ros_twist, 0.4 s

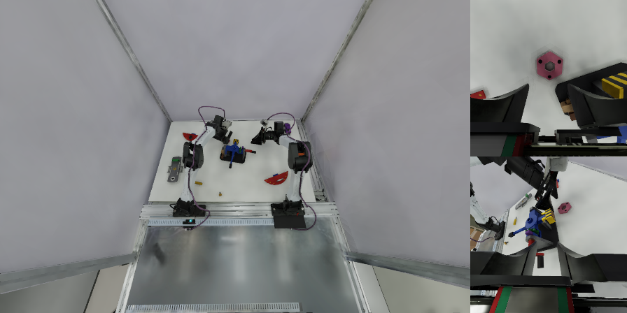R 455 -114 123, 19 96 -20, 82 -26 -50, 45. L 514 111 47, 37 -26 -89, -53 -85 2, 86. Camera -146 2 970, 49 1 -87, -1 -100 -2

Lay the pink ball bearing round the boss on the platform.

right_twist: {linear: {x: -0.002, y: 0.000, z: 0.002}, angular: {x: 0.01, y: 0.01, z: 0.01}}
right_gripper: {position: 0.044}
left_twist: {linear: {x: 0.002, y: 0.001, z: 0.001}, angular: {x: 0.00, y: -0.01, z: -0.01}}
left_gripper: {position: 0.087}
